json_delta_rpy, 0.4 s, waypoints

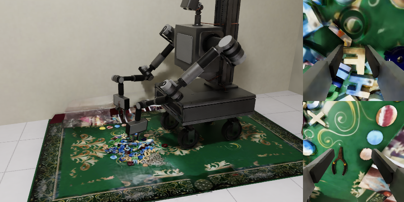R 460 -283 113, 0 0 -100, 35 -94 0, 55. L 424 -51 15, 6 -21 -98, -96 -28 0, 31. Camera 904 1614 945, -32 -88 -34, -94 34 0

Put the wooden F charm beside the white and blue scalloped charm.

{"right": {"position": {"x": -2.0, "y": -1.7, "z": -1.6}, "rotation": {"roll": 0.0, "pitch": 0.0, "yaw": -0.4}}, "left": {"position": {"x": 0.0, "y": 0.0, "z": 12.0}, "rotation": {"roll": 0.1, "pitch": 0.2, "yaw": -0.1}, "grip": 0.23}}
